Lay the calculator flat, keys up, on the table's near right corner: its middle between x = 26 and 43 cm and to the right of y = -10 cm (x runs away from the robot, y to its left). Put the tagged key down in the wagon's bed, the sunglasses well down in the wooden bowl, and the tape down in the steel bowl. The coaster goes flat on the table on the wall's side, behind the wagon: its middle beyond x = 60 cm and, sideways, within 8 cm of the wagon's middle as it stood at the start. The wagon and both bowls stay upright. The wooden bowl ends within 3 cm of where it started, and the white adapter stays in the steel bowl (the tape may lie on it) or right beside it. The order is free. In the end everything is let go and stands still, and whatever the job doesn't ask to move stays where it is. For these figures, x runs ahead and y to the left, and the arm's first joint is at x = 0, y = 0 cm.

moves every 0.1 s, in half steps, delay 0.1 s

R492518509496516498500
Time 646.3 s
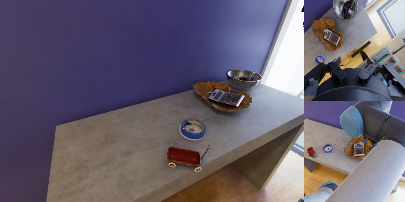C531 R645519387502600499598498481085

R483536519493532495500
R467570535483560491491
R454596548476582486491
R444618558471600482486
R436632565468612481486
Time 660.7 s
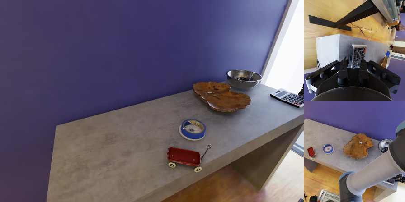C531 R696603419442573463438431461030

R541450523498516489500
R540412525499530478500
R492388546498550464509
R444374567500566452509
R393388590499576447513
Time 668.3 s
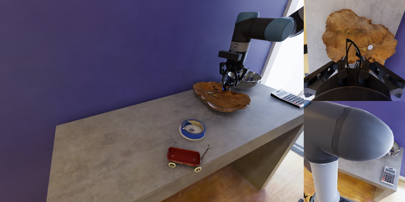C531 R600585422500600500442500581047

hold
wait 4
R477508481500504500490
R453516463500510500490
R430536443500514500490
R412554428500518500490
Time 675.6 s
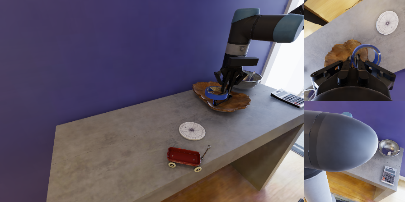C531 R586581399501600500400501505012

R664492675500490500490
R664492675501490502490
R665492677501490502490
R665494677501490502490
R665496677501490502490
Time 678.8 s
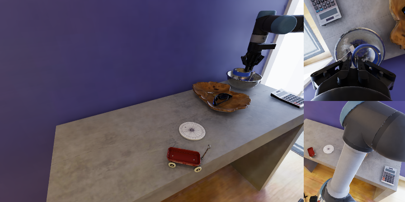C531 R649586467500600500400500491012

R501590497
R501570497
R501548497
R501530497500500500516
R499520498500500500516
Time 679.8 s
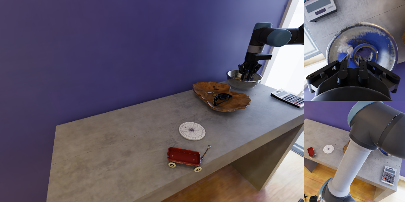C531 R649598467500600500400500491028

hold
hold
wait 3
R501466502
R500434500
R470400485
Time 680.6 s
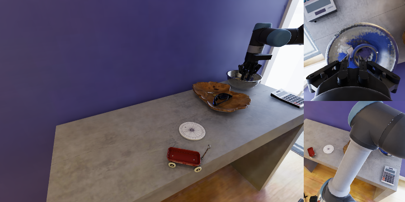C531 R649598467500600499400500491028

R438376469503500501500
R387398445505500501500
R345428424506500503500
R314460407507500505506
R296482396507500505506
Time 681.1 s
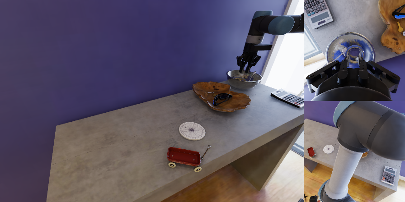C531 R637584461499600501400499491028

R289494391508502507509
R285500389508502507509
R292520392508502507507
R301538396508500507505
R327558409507500505505
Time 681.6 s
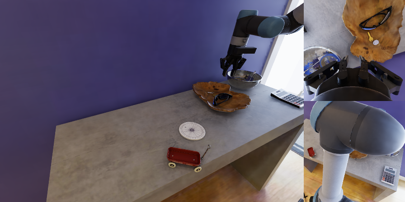C531 R606583446496600505400497492037

R352574420506500503500
R397562442
R436546461
R465528476
R483516487
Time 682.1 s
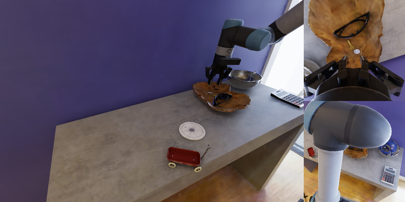C531 R587591436494600508400495491041

R493508492
hold
R505498501
R506496503
R506494503
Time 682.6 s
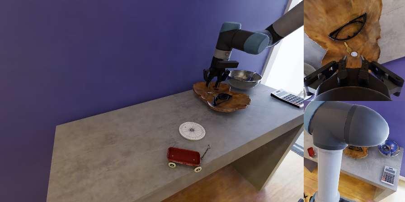C531 R584594434494600508400495491041

R505494504
R505494504
R502494503
R501496502
hold
hold
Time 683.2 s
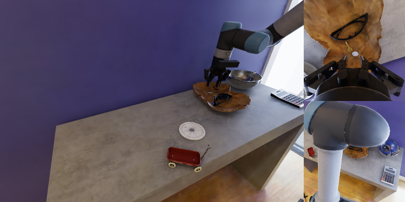C531 R585593435495600508400495492041

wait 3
R496518498
R495538496501504502500
R495550496
R495560496
R496556498
R498548497
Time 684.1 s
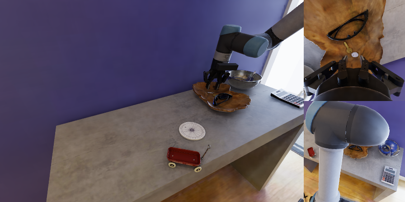C531 R584597435494599509400495493041

R498536497
R500526496
R500518496
R500512496
R500510496
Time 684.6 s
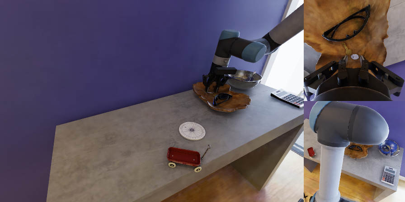C531 R584601435494599509400494493041

R500508496
R501508497
R501506497
hold
hold
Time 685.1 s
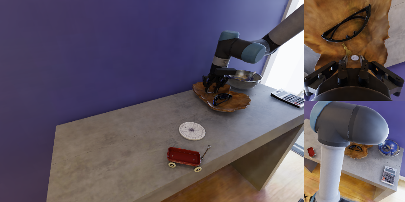C531 R584602434494599509400495493041

hold
hold
hold
R500498500500500500483
R500498500500500500483
R500498500500500500460
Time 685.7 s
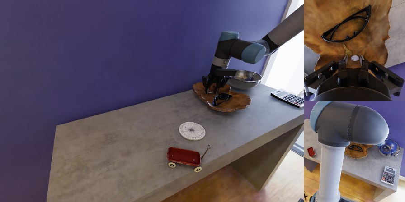C531 R584603434494599508400495493041

R500498500500500500460
R500498500500500500468
R500498500500500500468
R500482500500500500468
R500464500
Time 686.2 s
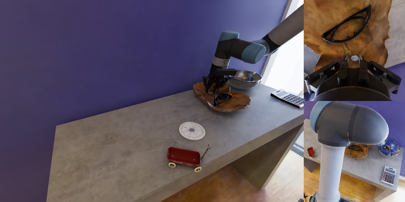C531 R584603434494599508400495493032

R497428499
R497394499
R475388466500496500490
R456390433499492498490
R431418390499488498490
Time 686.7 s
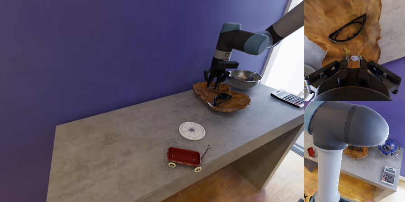C531 R584594434494600508400495493032

R411444359498484497490
R400466336498484497490
R393480324498482497490
R392488318498482497490
R390492314498482497490
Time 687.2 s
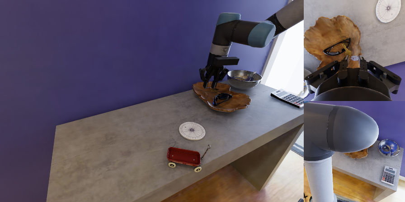C531 R570584412495600506401496485032

R390494314498482497490
R391494311497480495490
R389494312497480495490
R389494312498480497490
R387494313498480497490
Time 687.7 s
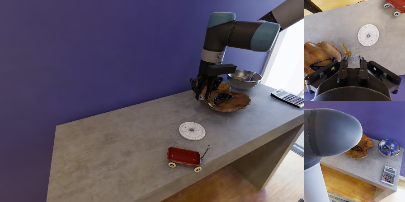C531 R553584384497600504403498475032

R387496313496482498490
R387498313496482498490
R387502313495482496490
R389512312497482495490
R390522314497480495490
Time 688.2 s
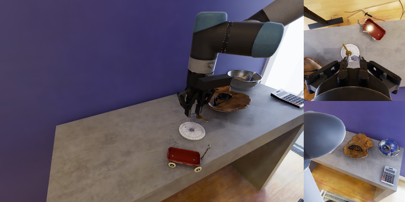C531 R536583356498600502406499466032

R400532331498482497490
R411538351498484497490
R436530394499488498490
R458522432499494498490
R476514463
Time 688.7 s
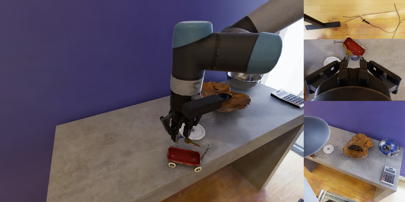C531 R523587332500600500409500458032

R487508482
R493504492
R496502498
hold
hold
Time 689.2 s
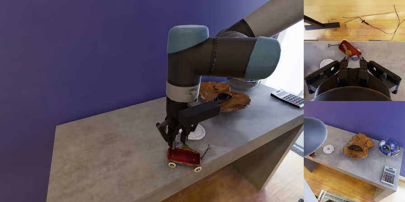C531 R520588329500600500410500457032

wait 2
R499520503500494500490
R500538504500490500490
R500554504500490500490
R500564504500492500490
R502552503
R501536502
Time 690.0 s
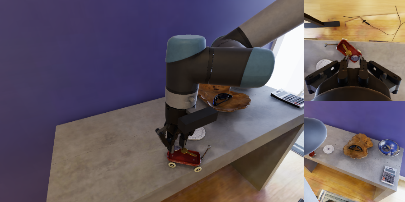C531 R520594329500600500411500454032

R501522502500500500514
R501512502500500500509
R501508502500500500509
R504504502500500500509
R504502502500500500509
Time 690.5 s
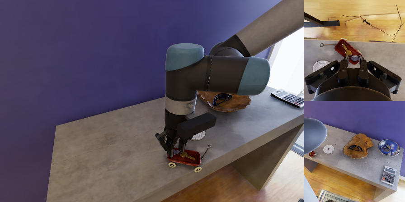C531 R520597329500600500411500453032

R503502501
hold
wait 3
R498466501
R498436501
R521408525500490500500
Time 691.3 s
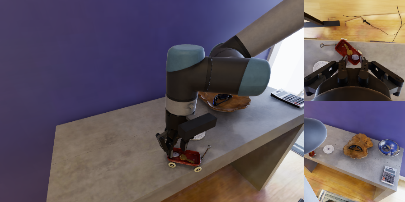C531 R520597329501600500411501454041

R541388548500480500500
R574408584498464501496
R600436613498450501500
R620476631498442501493
R632506643501436502490
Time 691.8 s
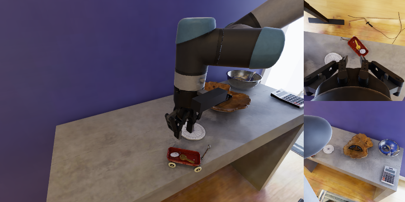C531 R526585336501600500417501445041

R624528634501438502494
R613540624501442502495
R581532587501458502500
R552522558500472500500
R528510532500486500500
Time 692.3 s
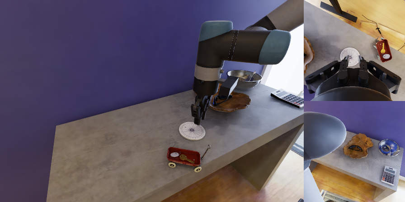C531 R545588356500600500439500421031

R513502515500492500500
R505498509
R502496503
R501496502
hold
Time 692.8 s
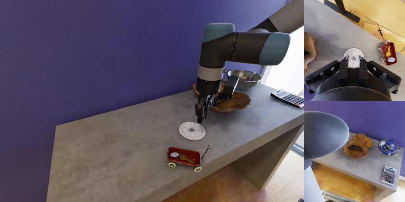C531 R548590359501600499443500418032

hold
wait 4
R518516487
R536530474
R551550464
R561568458
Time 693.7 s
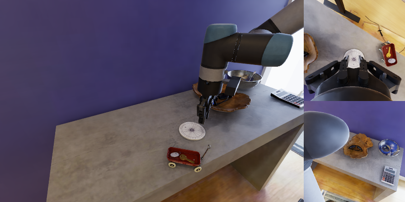C531 R549590359500600500443500418032

R548578467
R531584477
R516578488
R504572495
R502552499
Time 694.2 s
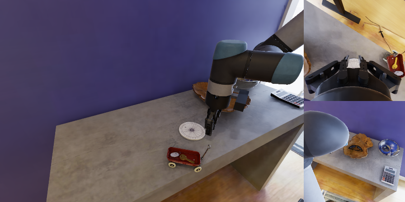C531 R556601354500600500443500418032

R502536499
R502522499
R502514499
R502510499
R502508499
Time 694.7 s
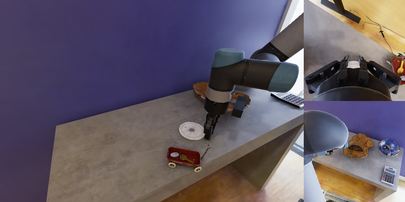C531 R555606354500600500443500418032

R502506499
R502504499
hold
hold
hold
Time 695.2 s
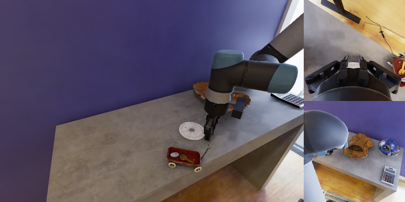C531 R556607354500600500443500418032

hold
R491498505
R484498509
R470500520
R459500529
R444500539
R434498545
R426498552
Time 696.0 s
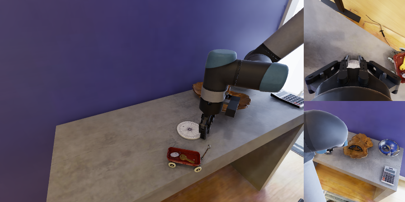C531 R551607357500600500443500418032

R421498555
R420498558
R419498559
R419500559
R419500559
